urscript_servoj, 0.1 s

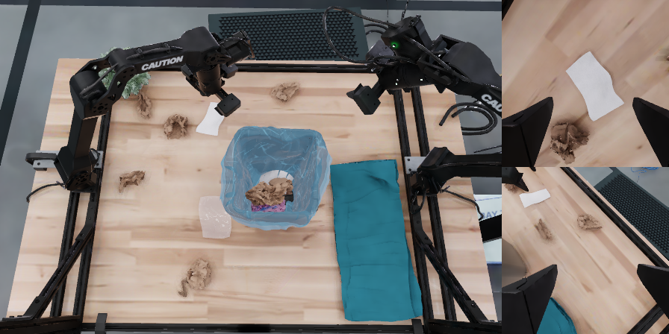R joints -39 63 67 -59 -1 -1, 176 -246 249, 36 45 -82, 78 -62 0, 79. L joints 34 120 99 -68 1 -10, 217 115 81, 0 1 -100, -73 -68 0, 78. Camera -298 11 1019, 32 0 -95, 1 -100 1
servoj([-0.6815, 1.0979, 1.1761, -1.0380, -0.0245, -0.0185]) # right
rq_move(1) # right
servoj([0.5963, 2.0974, 1.7290, -1.1850, 0.0146, -0.1669]) # left
rq_move(7) # left

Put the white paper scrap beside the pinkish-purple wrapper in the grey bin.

servoj([0.5882, 2.0830, 1.6961, -1.1651, 0.0172, -0.3405]) # left
rq_move(4) # left
